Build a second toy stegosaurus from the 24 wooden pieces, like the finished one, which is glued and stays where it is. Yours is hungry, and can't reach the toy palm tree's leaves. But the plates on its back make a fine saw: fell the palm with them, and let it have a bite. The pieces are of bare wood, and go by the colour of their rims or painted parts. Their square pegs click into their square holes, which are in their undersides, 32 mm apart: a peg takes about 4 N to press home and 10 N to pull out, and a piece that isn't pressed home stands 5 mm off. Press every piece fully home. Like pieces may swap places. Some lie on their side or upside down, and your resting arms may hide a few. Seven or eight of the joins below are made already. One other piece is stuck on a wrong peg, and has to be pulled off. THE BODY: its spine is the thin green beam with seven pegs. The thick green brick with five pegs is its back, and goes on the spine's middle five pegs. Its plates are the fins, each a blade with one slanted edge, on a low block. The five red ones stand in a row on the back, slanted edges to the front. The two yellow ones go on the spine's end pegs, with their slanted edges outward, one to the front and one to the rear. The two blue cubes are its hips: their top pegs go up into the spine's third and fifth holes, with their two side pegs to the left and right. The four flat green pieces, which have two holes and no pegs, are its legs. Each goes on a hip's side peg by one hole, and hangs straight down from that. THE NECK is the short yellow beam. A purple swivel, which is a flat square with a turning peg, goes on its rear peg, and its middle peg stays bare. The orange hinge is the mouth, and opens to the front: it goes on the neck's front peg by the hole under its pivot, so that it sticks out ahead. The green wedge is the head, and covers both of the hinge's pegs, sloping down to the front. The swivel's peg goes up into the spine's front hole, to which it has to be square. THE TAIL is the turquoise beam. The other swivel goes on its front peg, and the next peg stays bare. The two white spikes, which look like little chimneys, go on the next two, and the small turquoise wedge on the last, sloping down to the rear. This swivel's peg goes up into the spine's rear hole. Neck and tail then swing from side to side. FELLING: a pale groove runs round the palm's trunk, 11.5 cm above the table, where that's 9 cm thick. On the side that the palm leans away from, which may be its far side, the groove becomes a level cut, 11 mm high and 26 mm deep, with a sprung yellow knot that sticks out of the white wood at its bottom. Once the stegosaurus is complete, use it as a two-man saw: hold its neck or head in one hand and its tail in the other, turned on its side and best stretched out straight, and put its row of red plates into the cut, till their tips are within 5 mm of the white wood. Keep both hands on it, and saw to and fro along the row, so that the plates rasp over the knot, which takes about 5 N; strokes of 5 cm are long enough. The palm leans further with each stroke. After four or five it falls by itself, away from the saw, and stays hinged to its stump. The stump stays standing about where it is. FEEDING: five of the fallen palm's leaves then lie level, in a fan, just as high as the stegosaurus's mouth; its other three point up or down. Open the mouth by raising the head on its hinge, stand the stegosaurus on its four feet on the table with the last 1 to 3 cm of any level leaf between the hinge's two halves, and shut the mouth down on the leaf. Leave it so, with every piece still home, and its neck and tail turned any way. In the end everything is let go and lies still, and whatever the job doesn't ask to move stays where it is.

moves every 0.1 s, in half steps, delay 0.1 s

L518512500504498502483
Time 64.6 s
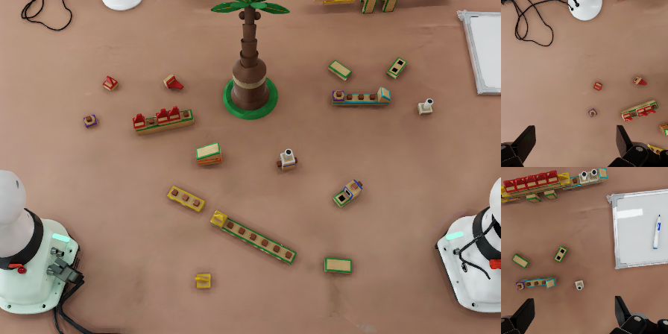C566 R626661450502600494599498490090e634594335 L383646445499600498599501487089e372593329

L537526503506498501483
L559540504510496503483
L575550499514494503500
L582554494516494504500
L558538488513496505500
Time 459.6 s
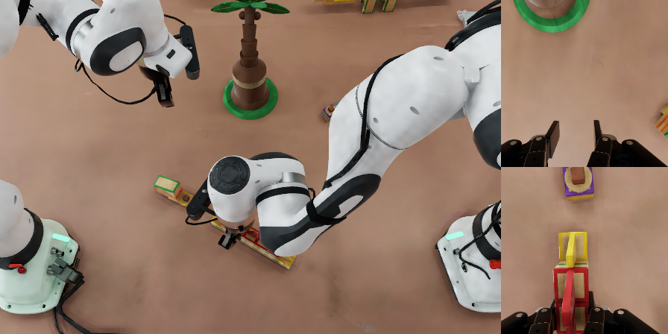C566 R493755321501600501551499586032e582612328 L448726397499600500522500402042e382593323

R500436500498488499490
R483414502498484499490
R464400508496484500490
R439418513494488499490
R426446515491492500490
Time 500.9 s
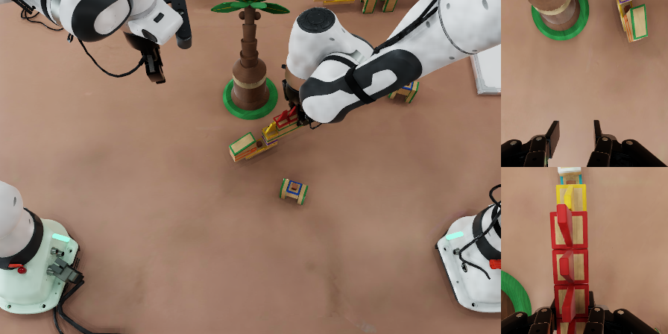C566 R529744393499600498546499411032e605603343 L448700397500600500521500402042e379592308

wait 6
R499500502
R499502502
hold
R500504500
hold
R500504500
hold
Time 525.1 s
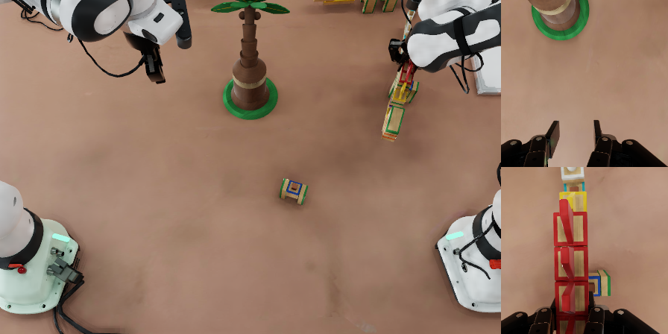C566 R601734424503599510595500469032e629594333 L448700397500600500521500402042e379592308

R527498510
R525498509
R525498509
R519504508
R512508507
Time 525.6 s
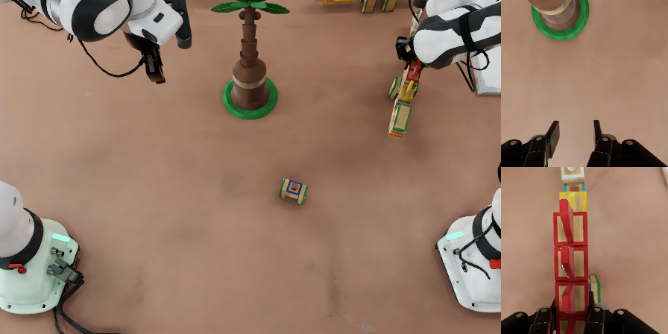C566 R606734425503599509595500469032e630594334 L448700397500600500521500402042e379592308

R506512506
R504514505
R504516505
R504514505
R503512506
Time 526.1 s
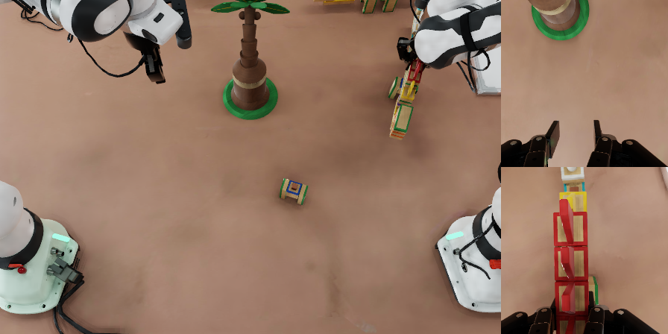C566 R606735425504600509595499469032e630594334 L448700397500600500521500402042e379592308

R503510506
R503508506
R505506507
R505506507
R504506505
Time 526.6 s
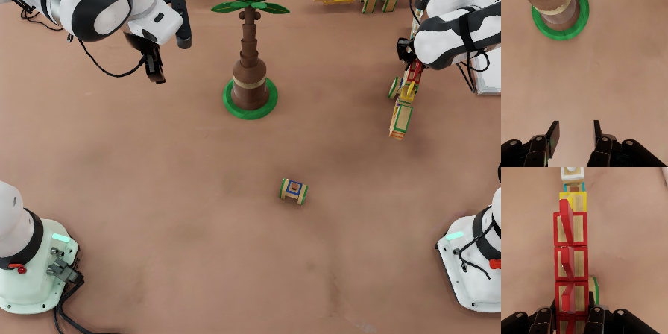C566 R606736426503599509595500469032e630594335 L448700397500600500521500402042e379592308

R504506502
R501504498
R500502496
R498500495
R497498496
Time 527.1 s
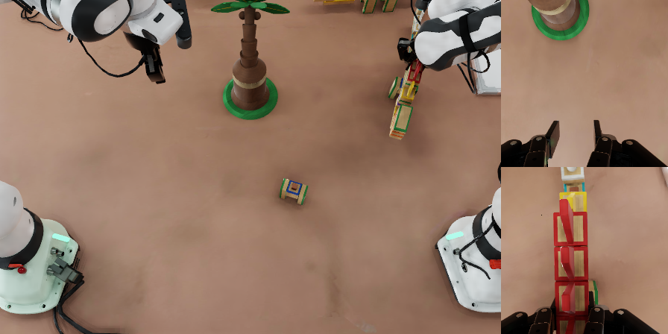C566 R607737426503599510595500469032e630595336 L448700397500600500521500402042e379592308

R499496497
R501496498
R501496498
R501496498
R501496498
R501496498
R499496497
R499498497503500499490
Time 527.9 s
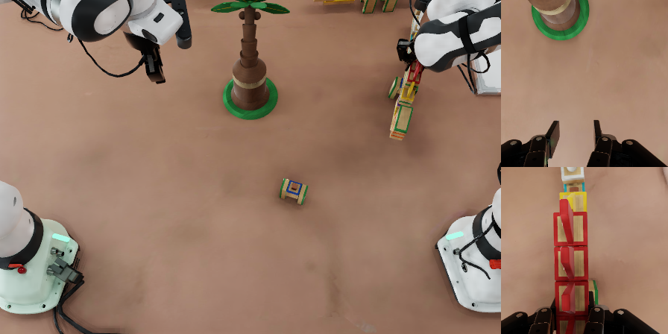C566 R607737426503599510595500469032e630595336 L448700397500600500521500402042e379592308

hold
R499500497
hold
R500500500
R500500500
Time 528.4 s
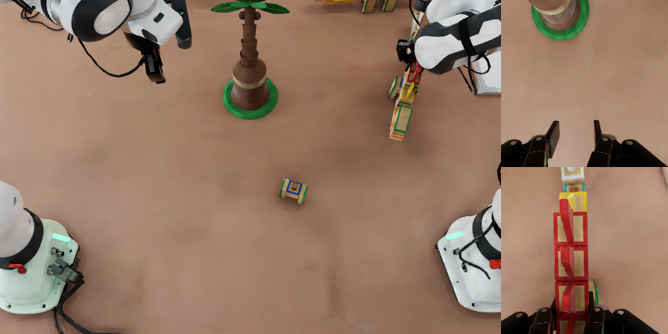C566 R607737426504599511595500469032e630595336 L448700397500600500521500402042e379592308

R501502498
R501504498
R501504498
R501506498
R500508500
R500510500
R500514500
R500512500
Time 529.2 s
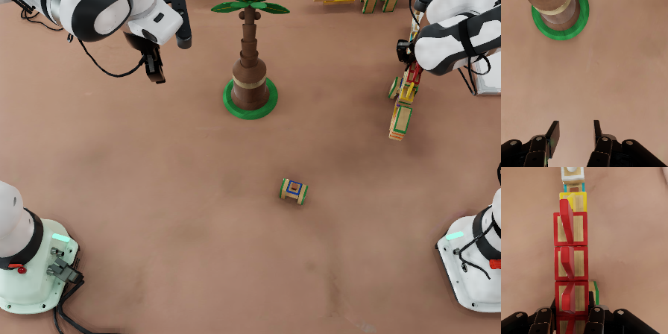C566 R607737426504599512595500469032e630595336 L448700397500600500521500402042e379592308

R502512501
R502512501
R501512503
R501510503
R500510504
R500510504
R500508504
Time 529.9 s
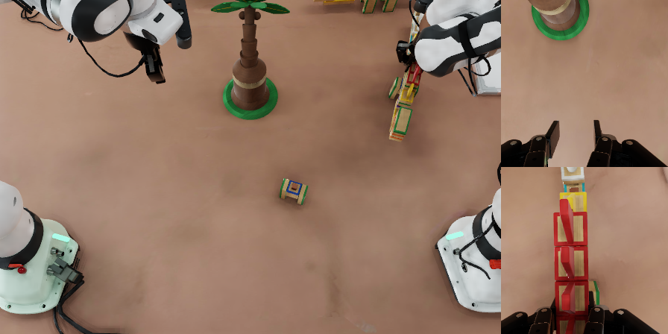C566 R607738426504599512595500470032e630595336 L448700397500600500521500402042e379592308

R500506504
R500502504
R501502503
hold
hold
hold
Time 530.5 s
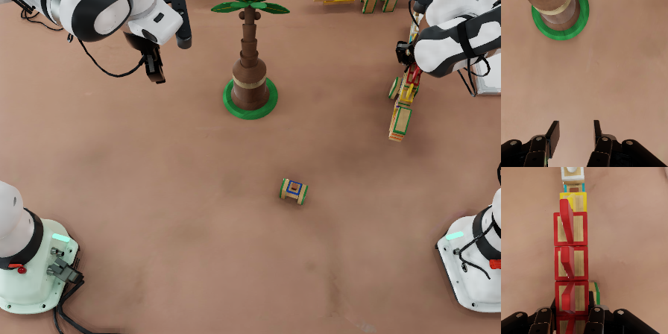C566 R607739426504599512595500470032e629595337 L448700397500600500521500402042e379592308

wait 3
R501510498
R500520496
R502526492496500500490
R503530490
R502530488
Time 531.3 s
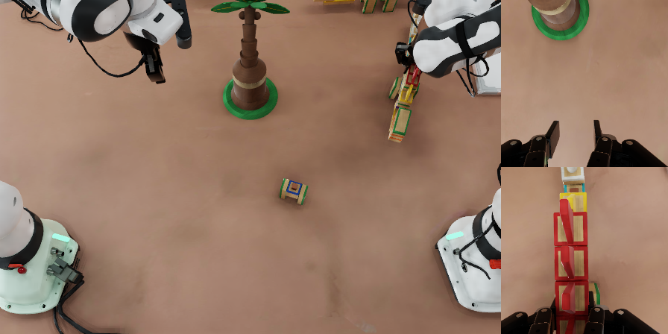C566 R607740426504599511595500470032e629595338 L448700397500600500521500402042e379592308

R501532485
R502532483
R502532483
R500524487
R500514491
R498514495500500500490
R498514499
R498514499
R497514496
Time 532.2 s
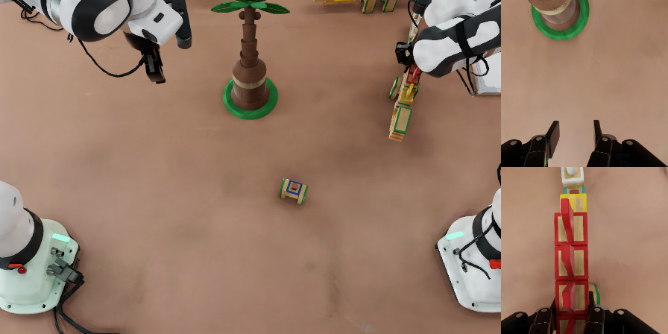C566 R607740427504599512595500469032e629595338 L448700397500600500521500402042e379592308

R497514496
R497514496
R497514496
R497514496
R497514496
R497514496
R497514496
R497514496
R497514496
R497514496
R497514496
R497508496
R497500496
R497488496
R497474496
R497442494
R495408493
R483366482
R468332467
R469354464504500505490
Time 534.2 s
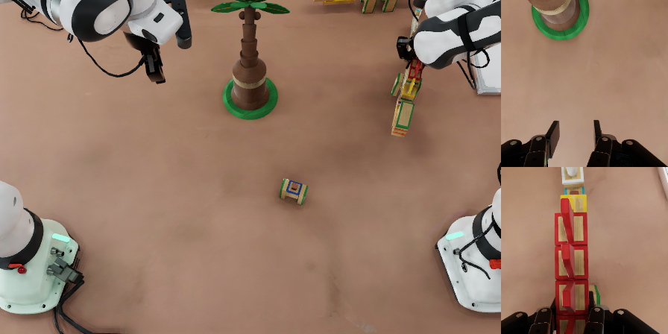C566 R607734428506599510595497469032e630594335 L448700397500600500521500402042e379592308

R450360440506500506490
R437370422505502507490
R430390409503502506490
R428402405503500506490
R432412405503500506490
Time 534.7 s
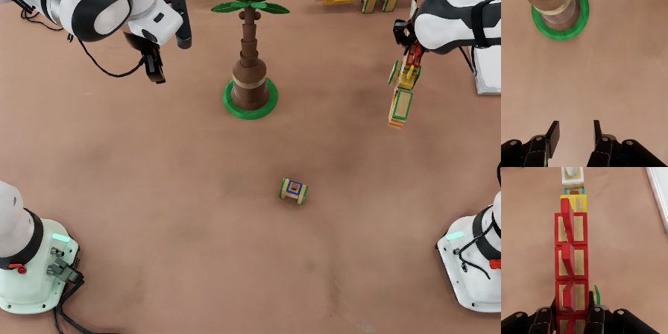C566 R597714421506599512595497469032e633592318 L448700397500600500521500402042e379592308

R456434425502500505490
R456440425502502505490
R452444423502502505490
R440444416502502505490
R452450427502500505490
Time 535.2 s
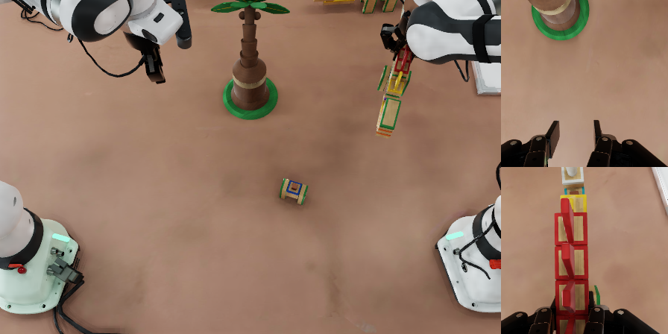C566 R587707411507599512595497469032e635592308 L448700397500600500521500402042e379592308

R450450424503500506490
R452452420503500506490
R444452414503502506490
R458456426502500505490
R455458422502500505490
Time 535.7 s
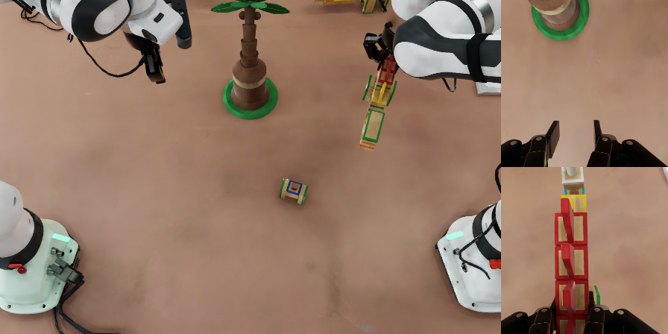C566 R576703401507599513595497469032e635592302 L448700397500600500521500402042e379592308

R453462421502500505490
R444462414502502505490
R457466427502502505490
R454466424502500505490
R452466425502500505490
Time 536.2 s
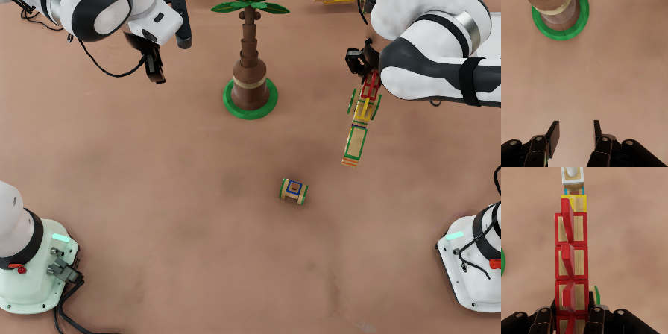C566 R565701390507599513595498469032e636593298 L448700397500600500521500402042e379592308

R445468416
R457466432
R453468430
R451470429
R444474421
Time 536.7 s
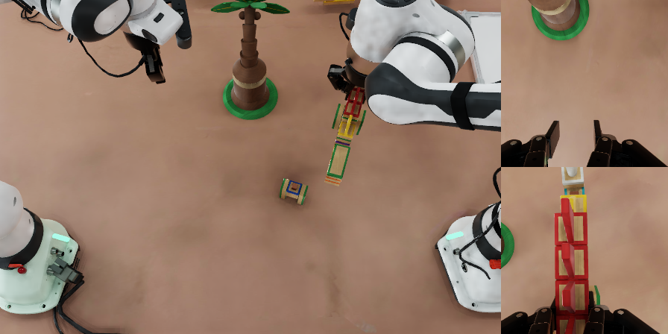C566 R556701380506599514595498469032e636593297 L448700397500600500521500402042e379592308

R456474434
R452480432
R448484432
R438490424
R449490439
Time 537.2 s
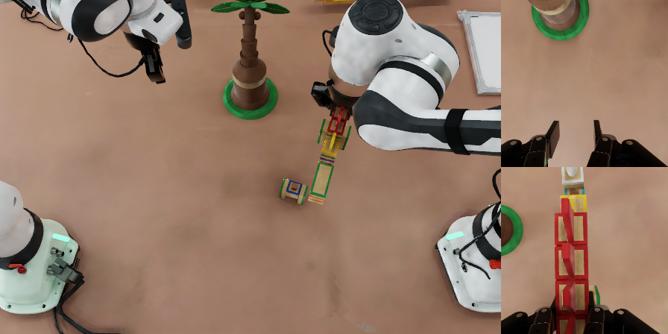C566 R547701370506599516595499469032e635593295 L448700397500600500521500402042e379592308

R443498436
R441504437496502503490
R431510430
R442506442
R441512444
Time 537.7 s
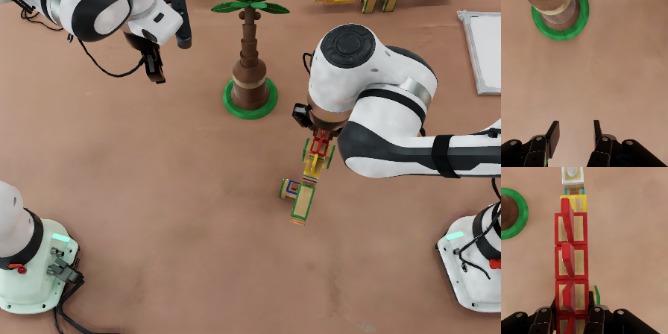C566 R536704358506599515595499468032e631593297 L448700397500600500521500402042e379592308

R439518448
R435524443
R448516457
R449524460
R447532463
